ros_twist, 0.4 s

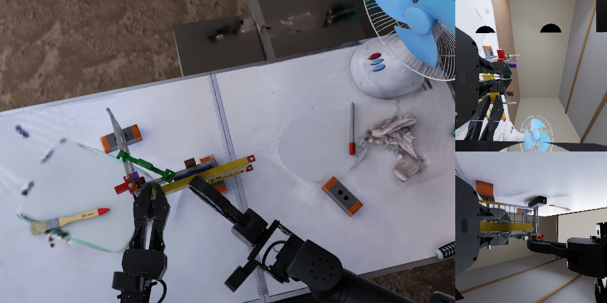R 435 -7 112, 85 52 3, -3 -1 100, 26. L 434 81 174, 92 -40 5, -40 -92 -2, 12. Camera 150 21 1112, 32 -11 -94, -33 -94 0

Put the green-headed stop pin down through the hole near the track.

right_twist: {linear: {x: 0.000, y: 0.000, z: 0.000}, angular: {x: 0.00, y: 0.00, z: 0.00}}
right_gripper: {position: 0.000}
left_twist: {linear: {x: 0.000, y: -0.001, z: -0.009}, angular: {x: 0.00, y: 0.00, z: 0.00}}
left_gripper: {position: 0.009}
